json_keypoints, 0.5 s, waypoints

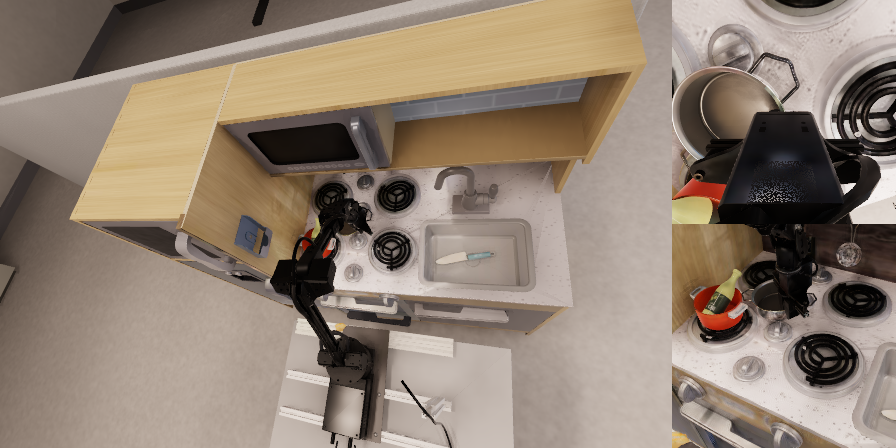R 342 34 110, 9 3 -100, -50 -86 -7, 7. Camera 5 -249 940, 36 37 -86, 16 -93 -33
{"arm": {"points": [332.0, 30.4, 229.7, 349.1, 45.7, 111.1, 335.6, 22.4, 109.2]}}

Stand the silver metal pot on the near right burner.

{"arm": {"points": [281.2, -69.5, 254.5, 301.9, -56.7, 136.6, 291.4, -73.6, 134.6]}}
